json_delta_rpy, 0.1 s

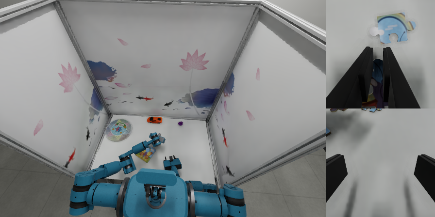R 374 -73 59, 76 19 -63, 25 -97 1, 72. L 550 44 49, 34 -11 -94, -29 -96 1, 10. Camera -83 -29 1294, 65 4 -76, 8 -100 1

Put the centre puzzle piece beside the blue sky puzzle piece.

{"left": {"position": {"x": 4.2, "y": -6.2, "z": 0.6}, "rotation": {"roll": -0.3, "pitch": 0.0, "yaw": 0.7}, "grip": 0.00}}
